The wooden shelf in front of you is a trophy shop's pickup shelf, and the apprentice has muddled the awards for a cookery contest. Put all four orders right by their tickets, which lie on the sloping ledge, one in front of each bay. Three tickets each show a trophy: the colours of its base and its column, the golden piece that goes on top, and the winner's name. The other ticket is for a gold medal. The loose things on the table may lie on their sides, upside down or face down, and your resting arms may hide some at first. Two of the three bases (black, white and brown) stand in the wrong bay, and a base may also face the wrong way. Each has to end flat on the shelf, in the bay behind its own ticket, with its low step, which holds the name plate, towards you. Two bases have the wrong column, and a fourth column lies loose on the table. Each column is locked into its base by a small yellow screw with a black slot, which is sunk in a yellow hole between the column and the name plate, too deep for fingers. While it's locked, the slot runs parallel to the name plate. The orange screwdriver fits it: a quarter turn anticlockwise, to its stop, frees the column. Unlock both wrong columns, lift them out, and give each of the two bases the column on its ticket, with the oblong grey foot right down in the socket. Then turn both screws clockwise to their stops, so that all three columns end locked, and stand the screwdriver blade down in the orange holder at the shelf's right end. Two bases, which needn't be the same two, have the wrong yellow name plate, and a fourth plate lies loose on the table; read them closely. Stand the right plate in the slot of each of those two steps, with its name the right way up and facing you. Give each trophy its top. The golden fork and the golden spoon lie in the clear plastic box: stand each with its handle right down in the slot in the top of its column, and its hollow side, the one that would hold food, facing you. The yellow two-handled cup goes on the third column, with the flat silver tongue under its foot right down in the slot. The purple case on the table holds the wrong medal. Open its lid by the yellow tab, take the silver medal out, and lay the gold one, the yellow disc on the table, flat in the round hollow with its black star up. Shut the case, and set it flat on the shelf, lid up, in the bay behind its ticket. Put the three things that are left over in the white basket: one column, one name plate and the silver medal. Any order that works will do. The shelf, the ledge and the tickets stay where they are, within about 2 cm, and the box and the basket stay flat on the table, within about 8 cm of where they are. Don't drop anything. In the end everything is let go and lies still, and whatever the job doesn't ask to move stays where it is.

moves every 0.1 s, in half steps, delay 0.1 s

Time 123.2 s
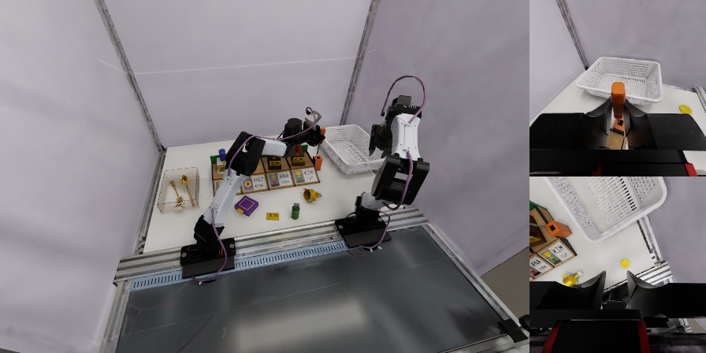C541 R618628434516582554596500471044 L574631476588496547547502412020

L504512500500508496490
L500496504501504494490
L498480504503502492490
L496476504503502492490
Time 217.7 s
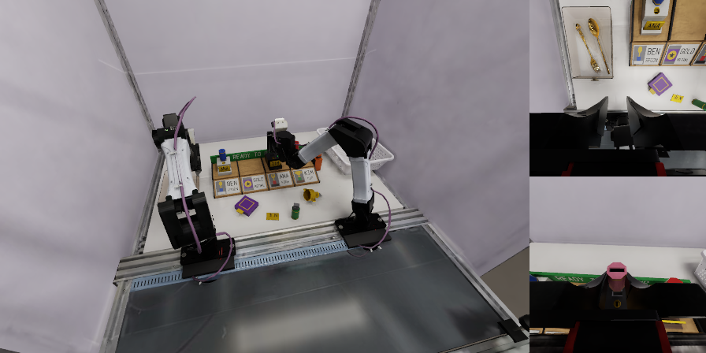C541 R511640483476504597597499524032 L434628407490581557598500518037

R498478502
R498478502
R500482500
R500494500
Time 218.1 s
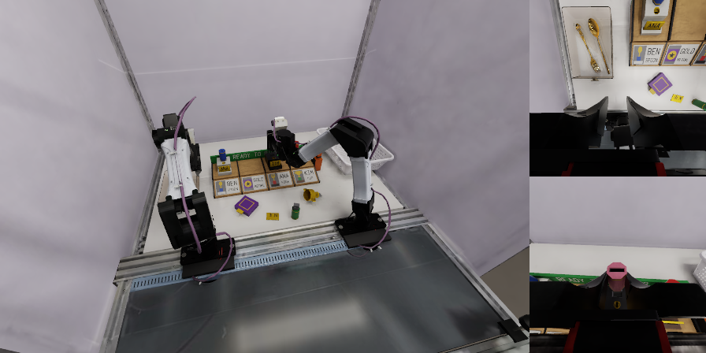C541 R511638483476503597597500524032 L434628407490581557598500518037

hold
R500506500
R500506500
R500506500
R500506500
R500506500
R500506500
R500506500
R500506500
R500506498
R500506500
R500506500
R500504498
R500506498
R500506498
R500504500
R512500515489502487490
R523498530480504476490
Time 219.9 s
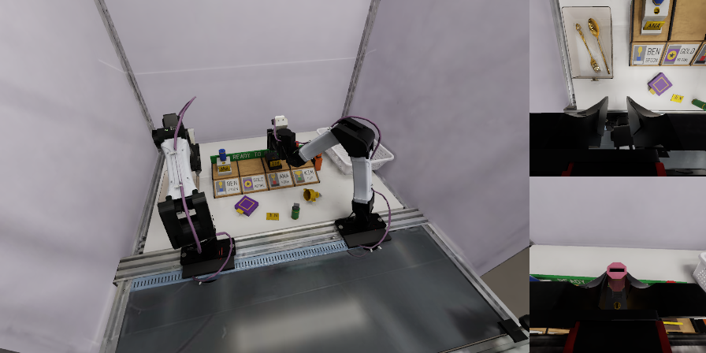C541 R511637483476503597597500524032 L434628407490581557598500518037

R535466553473506470490
R545426566471506471490
R568418562466508479490
R591428549458508486490
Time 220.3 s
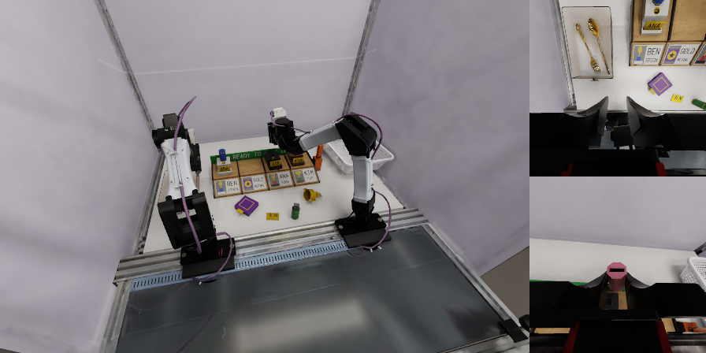C541 R516633493481515597597491520032 L434628407490581557598500518037

R629482526446510487490
R656526509435510490490
R670554495429512491490
R674554491427514495490
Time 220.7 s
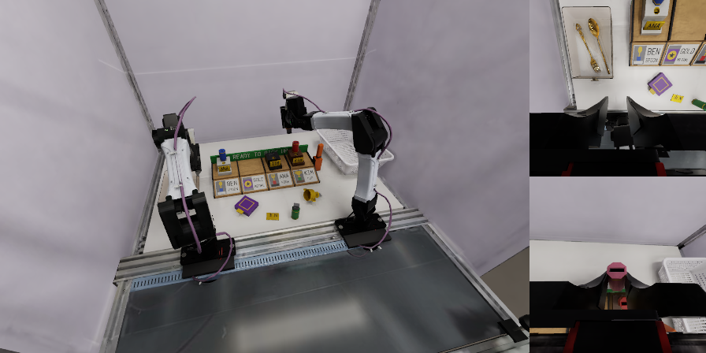C541 R535627502490535593598489515032 L434628407490581557598500518037

R668544488429514497490
R663536486432514501490
R659542486432514499490
R659562484425514497490
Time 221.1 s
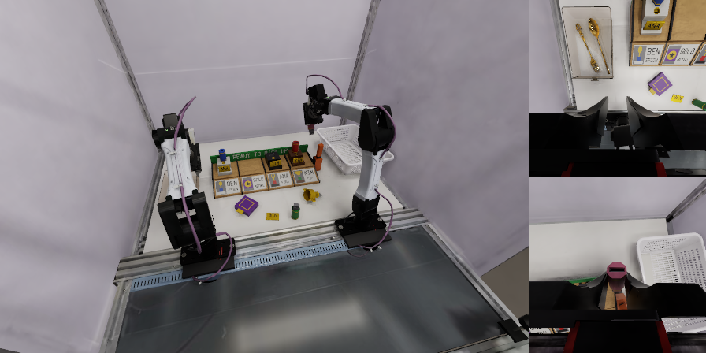C541 R565630506500560580599491506032 L434628407490581557598500518037

R653576483423512497490
R647572478425510497490
R627558480438508498490
R607542484448508501490
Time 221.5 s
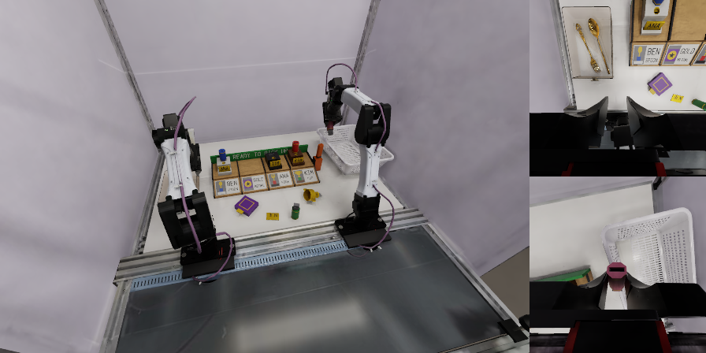C541 R591636510508580560600492497032 L434628407490581557598500518037

R586554478458508506490
R572570471465506509490
R568606439461510514490
R567628423459512516490
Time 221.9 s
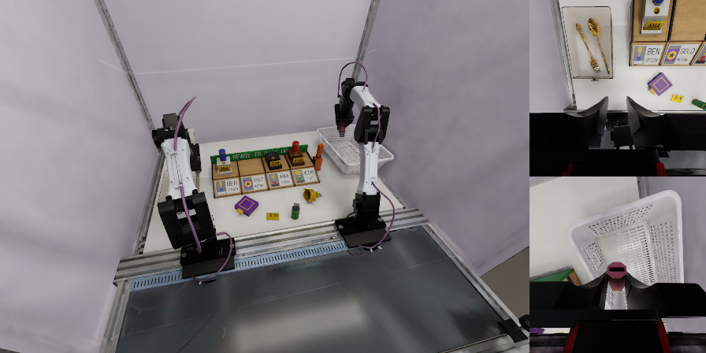C541 R607643511510588547599493491032 L434628407490581557598500518037

R562636420459512516490
R555610430469512515490
R537576462485508512490
R522568478491504507490
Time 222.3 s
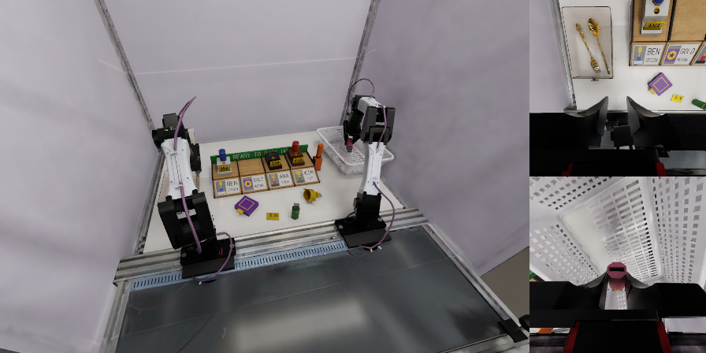C541 R620663499507596527598498482032 L434628407490581557598500518037

R505566487494500505490
R495568490494498505490
R493570487492498505490
R494568482490500503490
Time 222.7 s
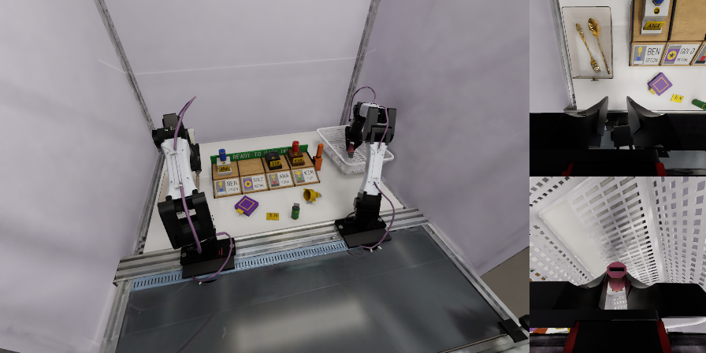C541 R621670499506596527598499482032 L434628407490581557598500518037

R494554482490500503490
R494538482490500503490
R494524484490500503490
R494520482490500503490
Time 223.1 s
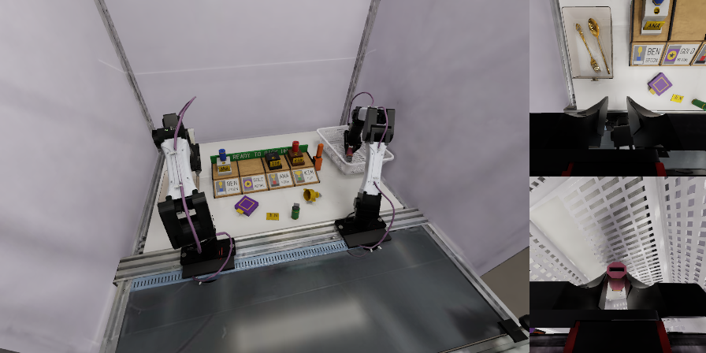C541 R621675499505596527598500482032 L434628407490581557598500518037

R494520480490500503490
R496520480490500503490
R496518480490500503490
R496516482490500501490
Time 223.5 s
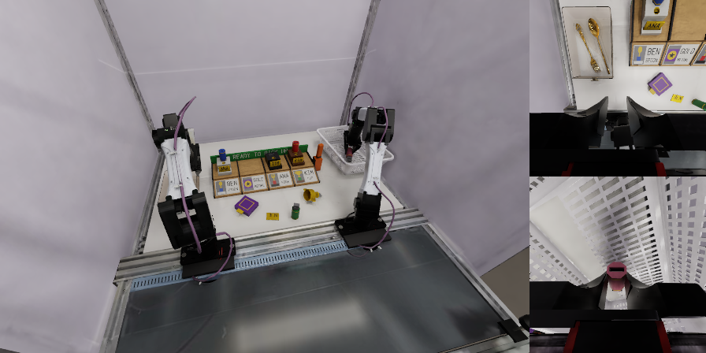C541 R621676499505596526598500482032 L434628407490581557598500518037

R496510484492500501490
R497504486
R499500490
R499498494
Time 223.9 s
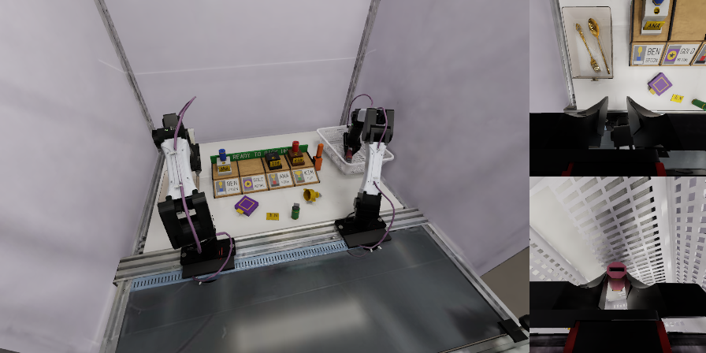C541 R620678497504597523598500482032 L434628407490581557598500518037

R500496498
hold
hold
R500496502
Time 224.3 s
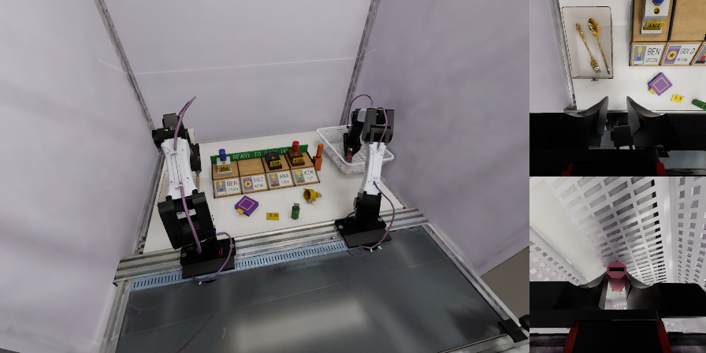C541 R620678496504597522598500482032 L434628407490581557598500518037

R500496504
R500496504
R500496504
R500496502
R500496502
R500496502
R500496504
R500496504
R500496502
R500496504502500500519
R500496502502500500519
R500496502502500500518
R500496502
hold
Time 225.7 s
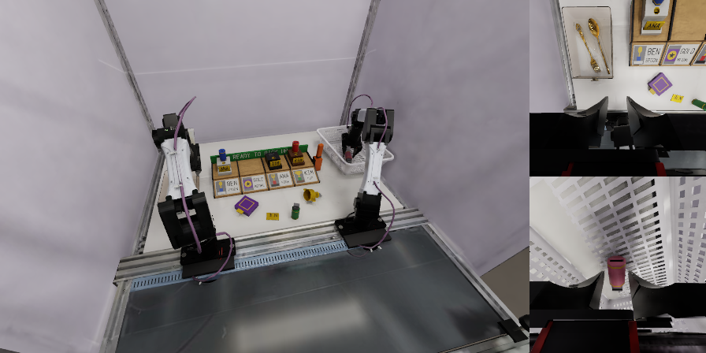C541 R620678496504597522598500482050 L434628407490581557598500518037

hold
R500496502
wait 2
R500472496498500500500
R497446488496498500500
R485418489500492502500
R471394493506486503500
R444378477513472505500
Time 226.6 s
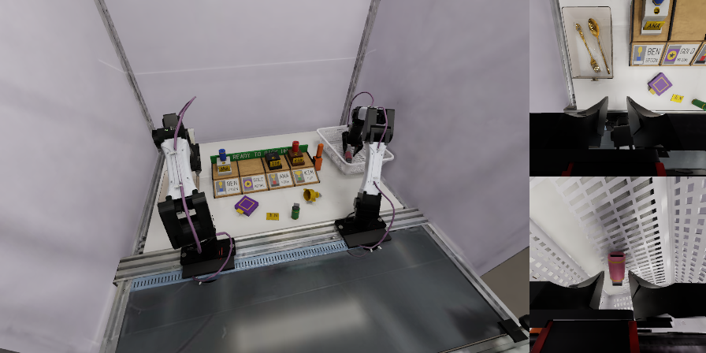C541 R620673495504598521598500483050 L434628407490581557598500518037

R418370464517460508500
R394366444517450510500
R385376429515444511500
R384386421513442511500
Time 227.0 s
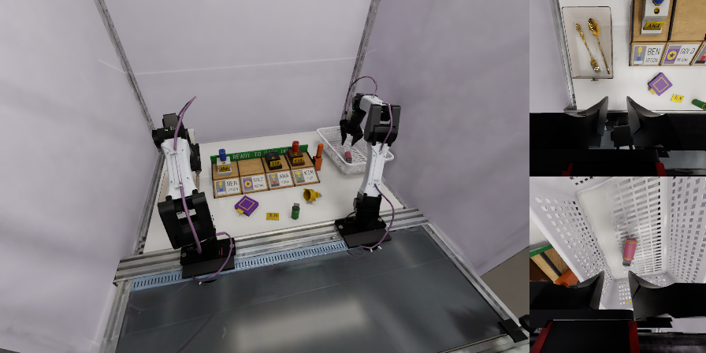C541 R610652492497594533600504499050 L434628407490581557598500518037

R384394421511442511500
R384402439517440510500
R379408456523440510500
R368452485531436511500
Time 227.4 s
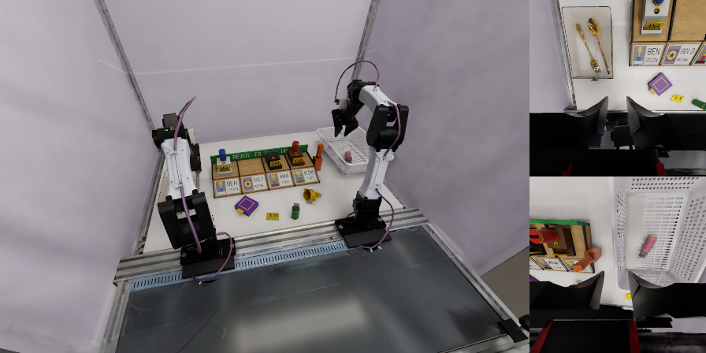C541 R593633483483589541596506526050 L434628407490581557598500518037

R356490508535432513500
R349538519535430513500
R346564531535430513500
R359568534533436513500
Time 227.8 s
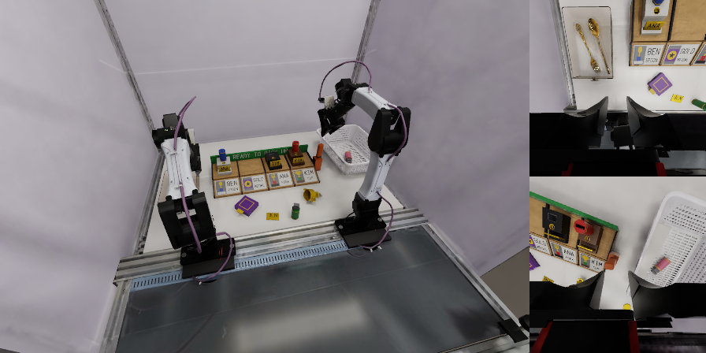C541 R570634480463582543581506559050 L434628407490581557598500518037

R369558535533442513500
R391544535531452513500
R407544531525460510500
R428546523515470507500
